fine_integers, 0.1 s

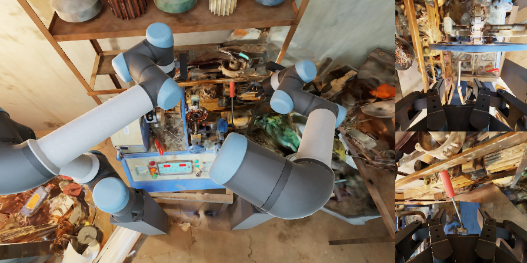R 420 -278 223, 36 41 -84, -7 -89 -46, 52. L 388 94 321, 13 5 -99, -99 -1 -13, 48. Camera -200 -5 1027, 48 -1 -88, -6 -100 -1
42009,-27758,22297,-26359,2120,-4714,5194,38751,9353,32089,-21420,21182,-795,4775

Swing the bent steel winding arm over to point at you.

42507,-27403,21481,-25909,1530,-4946,5200,38864,9420,30092,-21397,21178,-679,4800
